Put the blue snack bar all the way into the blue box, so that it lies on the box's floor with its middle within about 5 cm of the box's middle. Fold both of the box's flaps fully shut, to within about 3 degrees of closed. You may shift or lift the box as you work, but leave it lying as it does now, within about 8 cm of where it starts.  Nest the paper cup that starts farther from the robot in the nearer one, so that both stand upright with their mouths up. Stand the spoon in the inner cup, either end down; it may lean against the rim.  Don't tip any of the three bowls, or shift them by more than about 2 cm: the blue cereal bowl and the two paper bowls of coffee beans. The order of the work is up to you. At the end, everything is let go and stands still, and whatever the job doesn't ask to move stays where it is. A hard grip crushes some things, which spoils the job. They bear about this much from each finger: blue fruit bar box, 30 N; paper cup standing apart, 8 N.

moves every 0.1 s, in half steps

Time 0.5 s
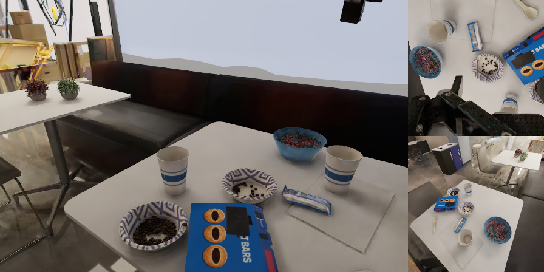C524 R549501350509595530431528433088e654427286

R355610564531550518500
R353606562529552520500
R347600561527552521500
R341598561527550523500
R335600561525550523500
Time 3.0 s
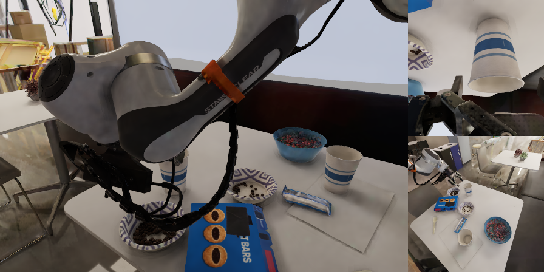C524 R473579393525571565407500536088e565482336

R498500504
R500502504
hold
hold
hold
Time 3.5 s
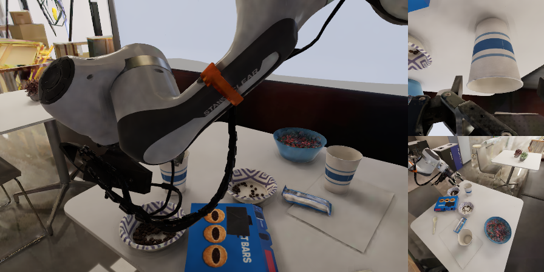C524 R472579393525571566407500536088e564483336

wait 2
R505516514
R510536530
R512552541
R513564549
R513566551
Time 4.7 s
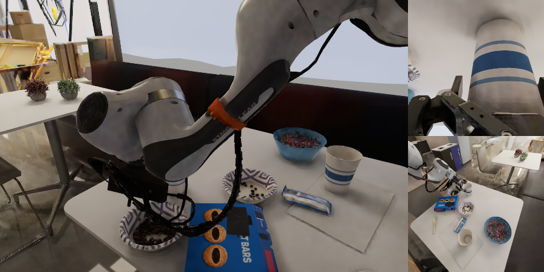C524 R478593406527570567407501537088e564491341

R494508504
R494504502
R496504502
R496506500
R498506500
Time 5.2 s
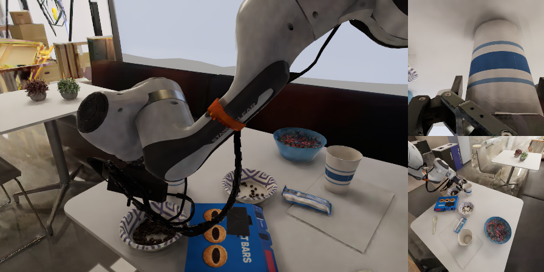C524 R477593406526570567407500536088e564492341

R500504500
hold
hold
hold
hold
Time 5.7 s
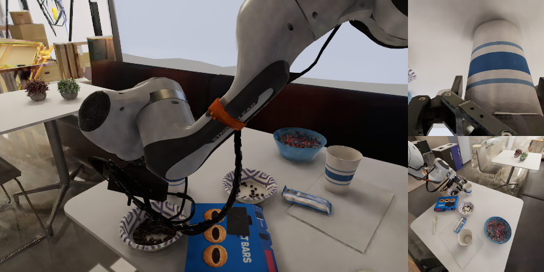C524 R477594407525571566407500536088e565492341

hold
hold
hold
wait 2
R502500500500500500495
R502500500500500500495
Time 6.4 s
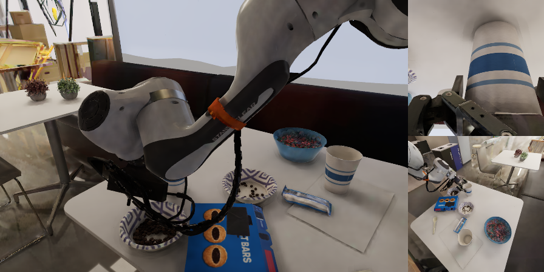C524 R477594406525571566407500536084e565492341

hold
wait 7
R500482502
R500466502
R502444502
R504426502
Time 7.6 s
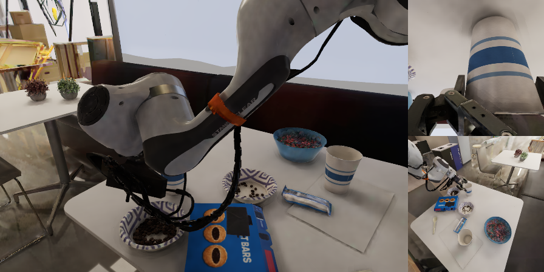C524 R476591407524571566406499535083e565489341

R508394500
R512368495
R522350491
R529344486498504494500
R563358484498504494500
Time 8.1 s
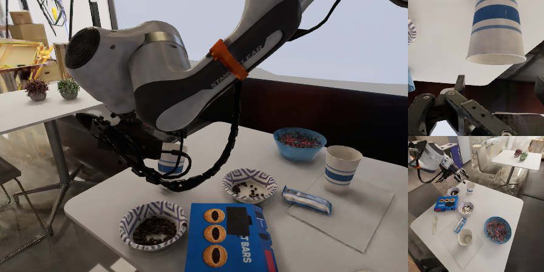C524 R475567408523570567406497534083e569476341

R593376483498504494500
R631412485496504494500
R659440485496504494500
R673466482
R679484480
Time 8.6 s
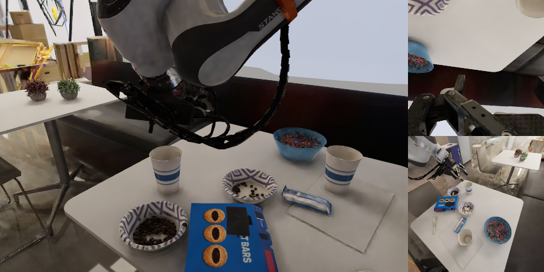C524 R494553409525570567406501534083e582455340

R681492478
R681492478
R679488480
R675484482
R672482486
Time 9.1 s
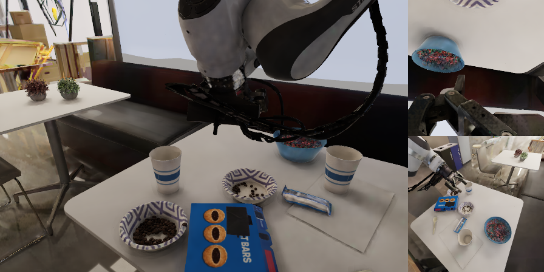C524 R523555407526571565406503535083e599438335

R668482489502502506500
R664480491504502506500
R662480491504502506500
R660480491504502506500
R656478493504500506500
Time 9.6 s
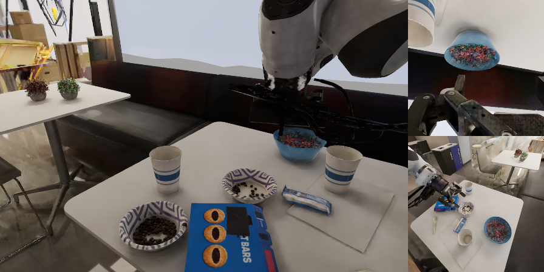C524 R553555405527571565406503535083e615428325

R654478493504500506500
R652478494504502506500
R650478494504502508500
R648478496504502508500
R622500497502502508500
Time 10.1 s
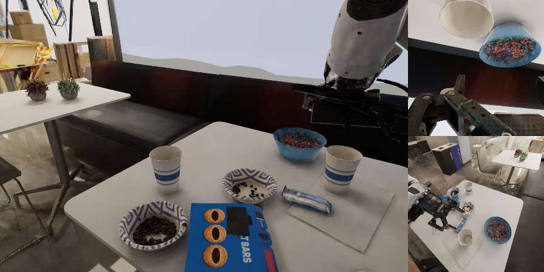C524 R581555405527571565406504535083e628423315

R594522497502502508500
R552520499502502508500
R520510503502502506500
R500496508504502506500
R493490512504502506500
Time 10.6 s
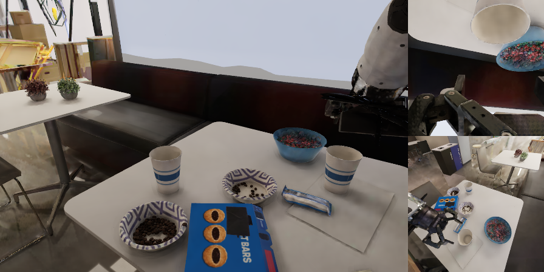C524 R592559403526571565406503534083e631423312

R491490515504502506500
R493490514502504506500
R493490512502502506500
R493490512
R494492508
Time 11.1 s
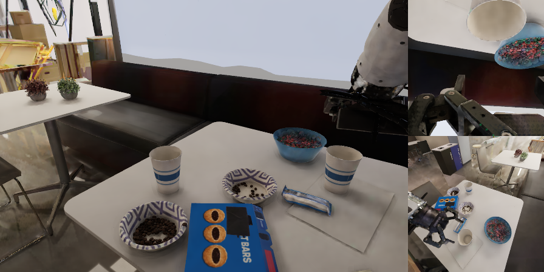C524 R591558404525571566406500535083e632423312

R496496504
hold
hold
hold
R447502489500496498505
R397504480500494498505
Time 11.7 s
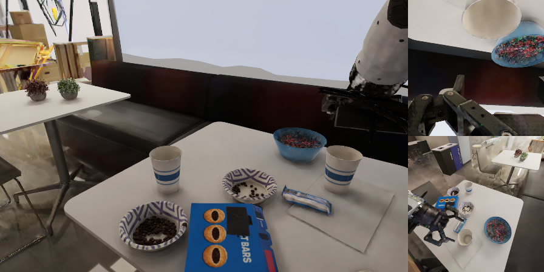C524 R588557404523571567406499534086e631423312

R354508472500492498500
R336516467500494496500
R330524467498496496500
R332528469496496494500
R332530471496498494500
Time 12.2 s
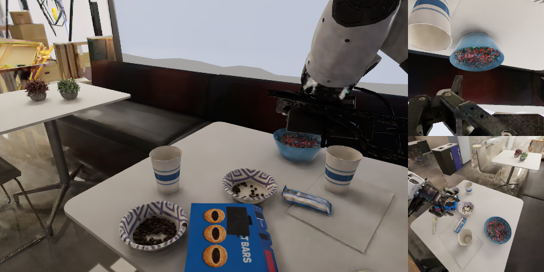C524 R557556398516570570403497526088e621425318

R332532471496498494500
R332532469496496492500
R332534467496496492500
R332534467494496492500
R332534465493496490500
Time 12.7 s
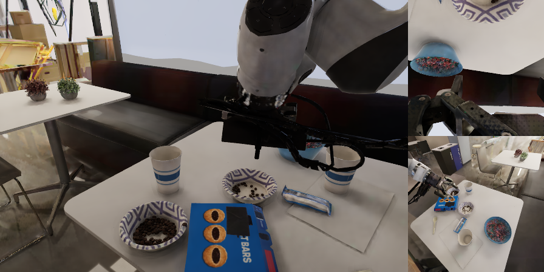C524 R525557393511569571402495519088e605432327

R332532465493496490500
R330532465493496490500
R330534463493496490500
R330536463493496490500
R334544469491496490500
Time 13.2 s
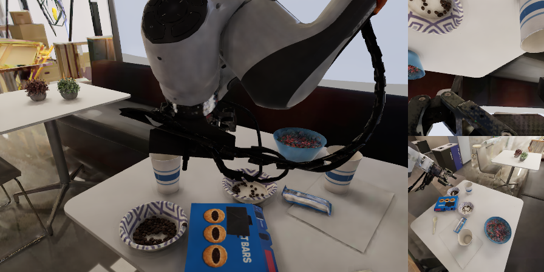C524 R493558387506568573401495513088e588445332

R336550473491496488500
R364576500491498488500
R389600522491500488500
R433620548491502490500
R466628564493502490500
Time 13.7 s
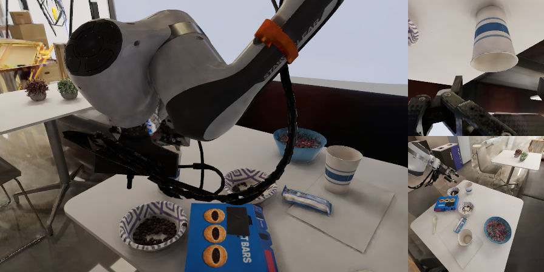C524 R472569389505570572401497510088e573463335

R483596549496502492500
R487562527496500494500
R486530505496498496500
R488514495496498496500
R492510492496498496500
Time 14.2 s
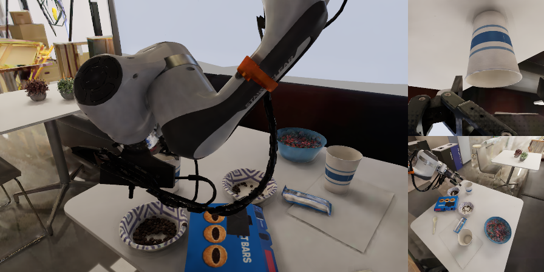C524 R470577395506570572401498510088e569471337

R496512492496498494500
R500516492496500496500
R504514494
R504510494
R504504496
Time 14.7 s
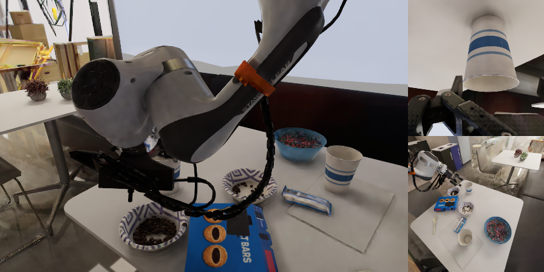C524 R469579394506570571400499509088e569473337

R504500498
R506498498
R506498500
R506498500
R506498500
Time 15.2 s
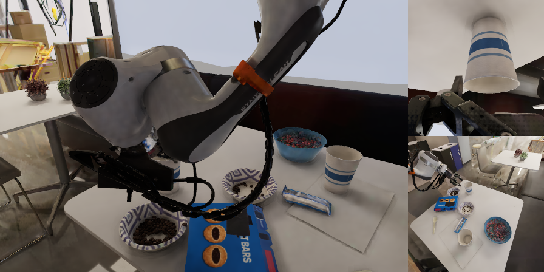C524 R470579394507571570401500510088e569473337

R504498500
hold
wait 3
R505518514
R508536528
R508554540
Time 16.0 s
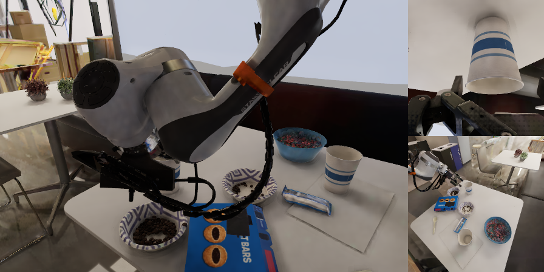C524 R471581396508571570401501511088e569474338

R505566550
R495568556
R487566561502494504500
R483554555502494504500
R481544547504492504500
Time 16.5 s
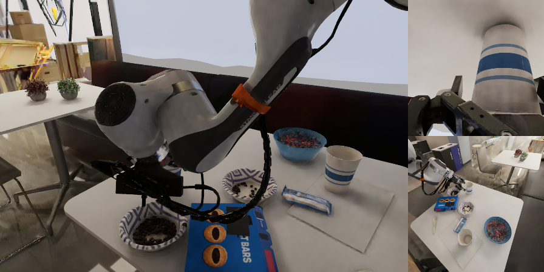C524 R475591404511572569401502513088e568480342

R478528533504492504500
R477516521504492504500
R477508513504492504500
R476504509504492504500
R478504509504492504500
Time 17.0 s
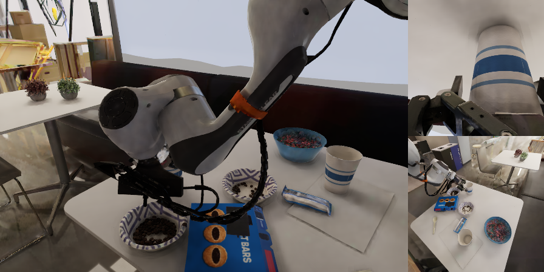C524 R474593406510572569401502513088e567483343

R480506509504494504500
R484508507504494502500
R490506507
R494502502
hold
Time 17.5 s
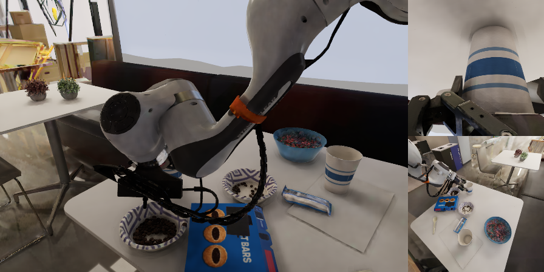C524 R472594407507571570400501510088e567484343

R498496498
hold
hold
R504500500
R504500502
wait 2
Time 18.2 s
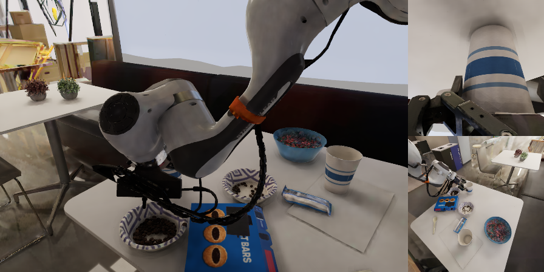C524 R472594408507571570400500509088e567484342

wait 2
R506500502
R508498504
R510498505
R512498507
R512498505500502500495
R510498501500500500495
R508498500
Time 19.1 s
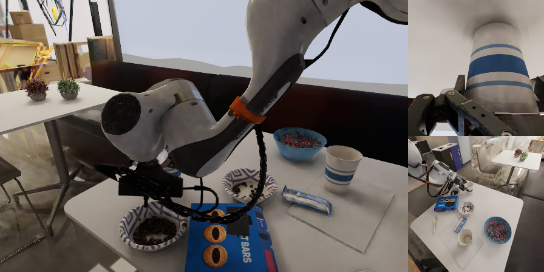C524 R472594409507570571400501510083e567484343

R508498498
R508498498
R508498498
R508498498
R506496500
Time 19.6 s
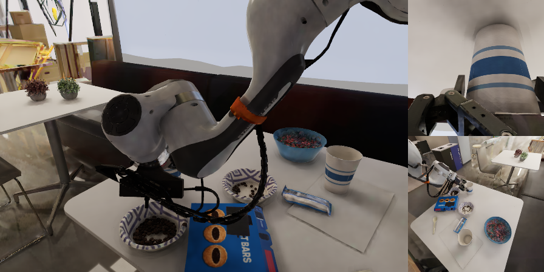C524 R473594409508570571400501510083e567484343

R504494500
R502494500
R502496500
hold
hold
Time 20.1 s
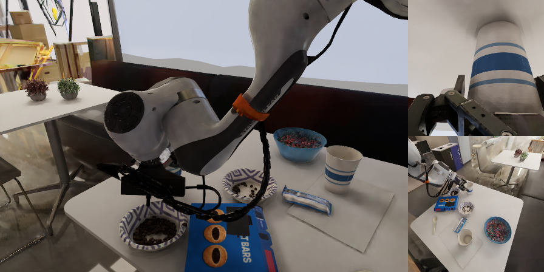C524 R474594409507570571400501510083e567483343

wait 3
R498496502
R498492502
R498486504
R498482506
R500476504
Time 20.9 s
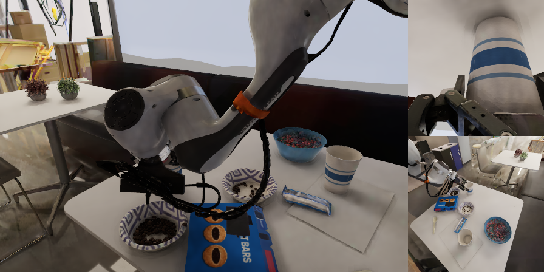C524 R473592409507570571400500510083e568482343

R502470502
R502466500
R504464498
R506464496
R506464496
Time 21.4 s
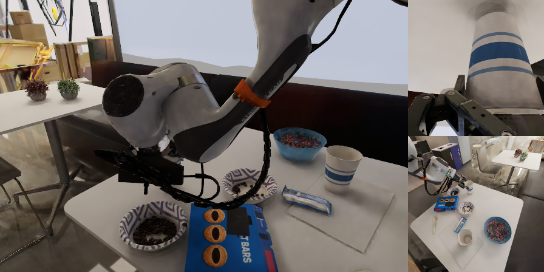C524 R472586410506569572400498510083e569479343

R508476494496500496500
R508486494496502494500
R510496493496502494500
R510500493494502494500
R510502493494502494500
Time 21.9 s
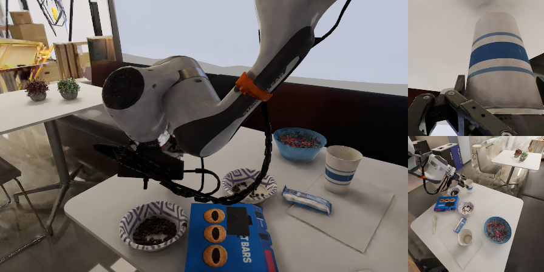C524 R472583410505569572400498509083e570477343

R508500494496502494500
R508500494496502494500
R506498496
R504498498
hold
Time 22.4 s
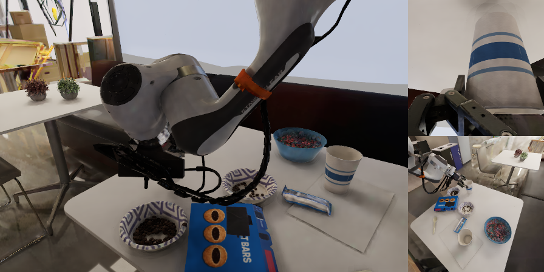C524 R474583409507571570401501510083e570476343

hold
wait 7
R496480500
R496460500
R498426500
R500396500
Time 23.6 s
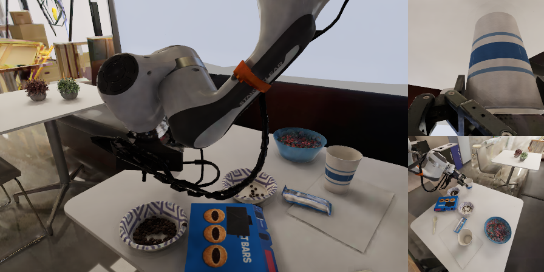C524 R473578410508571570401500510083e571473342

R508378498
R520372495
R558388491500502500500
R594406489
R631438487500504498500
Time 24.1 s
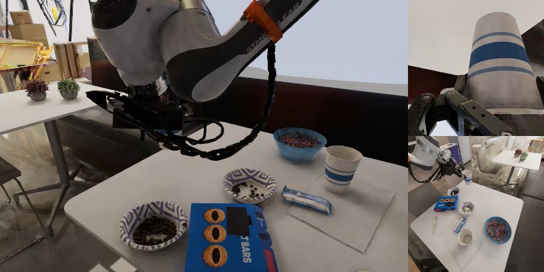C524 R477556411508571570401500512083e578460340

R655462485500506498500
R669482481498506502500
R673494478498506504500
R675498476498506506500
R675496478500506506500
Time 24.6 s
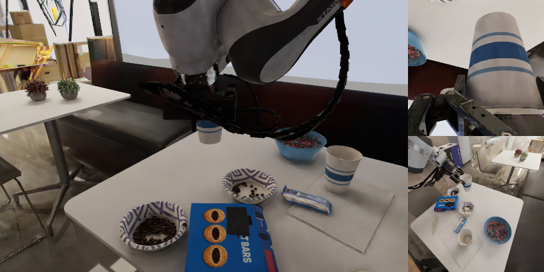C524 R504553410514571569401503517083e593443337

R673494478502506506500
R669492481502506506500
R667490483504504506500
R663490485504504508500
R661490485504504508500
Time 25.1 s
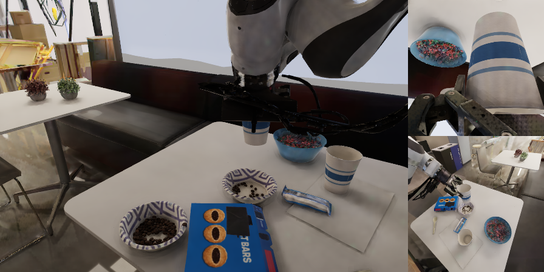C524 R534554408519571568403504523083e607432329

R661490483502504508500
R659490481502504508500
R657490481502504508500
R655490481502502508500
R653490481503502510500
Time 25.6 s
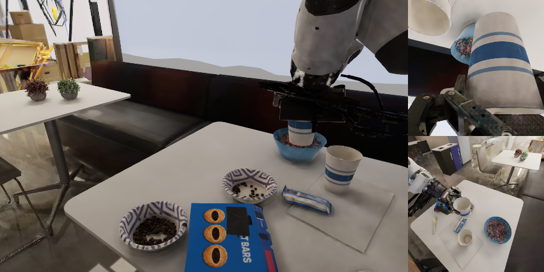C524 R564553407522571567404504528083e622425320

R653490481503504510500
R651492480503504510500
R625512479503502510500
R597532481503500510500
R555532483502500508500
